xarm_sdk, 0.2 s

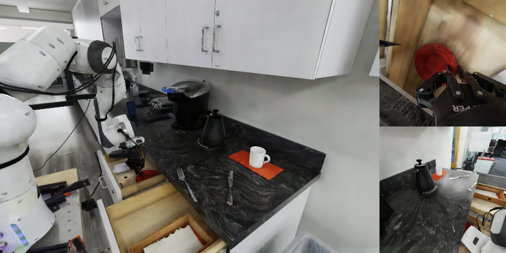R 418 326 78, 15 -27 -95, -49 81 -31, 22. Camera 176 -563 725, 51 78 -37, 84 -54 2
arm.set_servo_cartesian([417.6, 325.6, 78.2, -161.9, -0.7, -149.0])
arm.set_gripper_position(215)

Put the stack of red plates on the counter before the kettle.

arm.set_servo_cartesian([417.5, 326.2, 77.5, -162.0, -0.2, -149.9])
arm.set_gripper_position(3)
